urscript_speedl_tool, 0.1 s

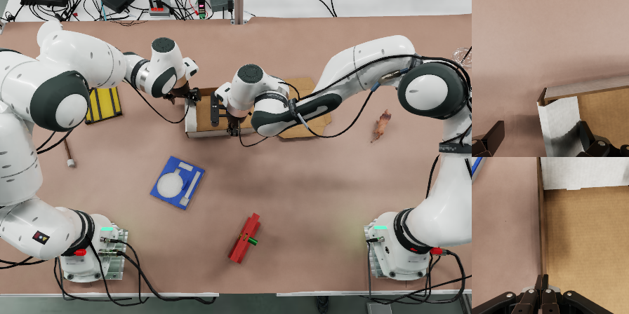R -36 989 478, -21 98 -2, -4 1 100, 4. L -227 1021 615, 1 100 0, 100 -1 -8, 89. Camera 1037, -1 94 34, 100 1 0

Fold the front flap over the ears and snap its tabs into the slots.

speedl(in_tool([0.000, 0.000, 0.000, 0.00, 0.00, 0.00]), a=5) # right
rq_move(255) # right
speedl(in_tool([-0.028, -0.008, 0.002, -0.01, 0.02, -0.60]), a=5) # left
rq_move(0) # left
